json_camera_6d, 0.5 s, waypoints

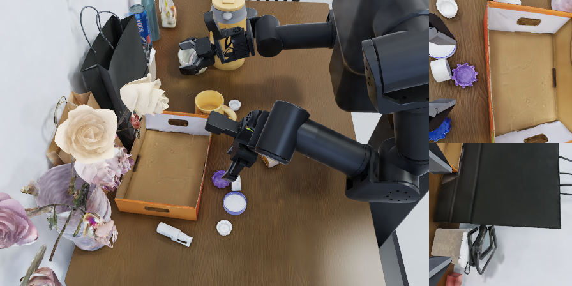R -123 -268 1203, -96 21 17, -7 -80 59, 107. L 40 64 1031, -40 50 77, 20 -77 60, 78. Camera 950, -1 -61 -79
{"right": {"position": [-0.123, -0.268, 1.203], "rotation": [-0.262, -0.561, -0.785, -0.066, -0.801, 0.595], "gripper": 0.107}, "left": {"position": [0.040, 0.064, 1.031], "rotation": [-0.896, -0.394, -0.207, 0.201, -0.773, 0.601], "gripper": 0.078}}

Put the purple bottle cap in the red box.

{"right": {"position": [-0.123, -0.268, 1.203], "rotation": [-0.262, -0.561, -0.785, -0.066, -0.801, 0.595], "gripper": 0.107}, "left": {"position": [0.034, 0.076, 1.063], "rotation": [-0.924, -0.354, -0.148, 0.198, -0.771, 0.606], "gripper": 0.077}}
